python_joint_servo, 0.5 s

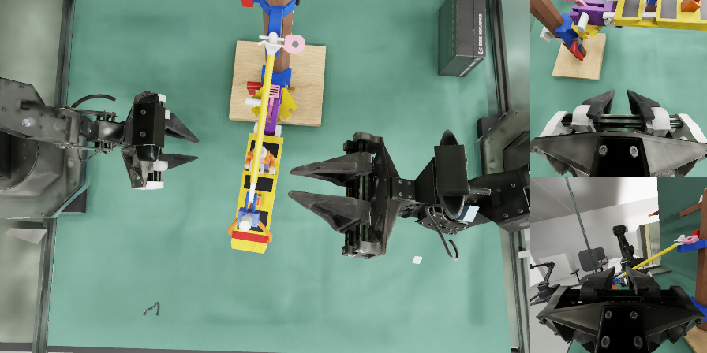R joints 23 -1 46 31 -67 -9, -74 -19 290, 13 95 27, 98 -7 -21, 24. L joints 5 -14 67 12 -9 -6, 19 156 85, 4 -73 -69, -100 -1 -5, 25. Camera -154 8 795, 17 3 -98, 1 -100 -3
right.servo_j([0.397, -0.022, 0.811, 0.547, -1.178, -0.161])
right.gripper.move(0.024)
left.servo_j([0.089, -0.248, 1.171, 0.205, -0.160, -0.097])
left.gripper.move(0.025)

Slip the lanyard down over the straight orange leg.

right.servo_j([0.434, 0.059, 0.717, 0.499, -1.394, -0.093])
left.servo_j([0.142, -0.374, 1.159, 0.300, 0.243, -0.162])
left.gripper.move(0.027)
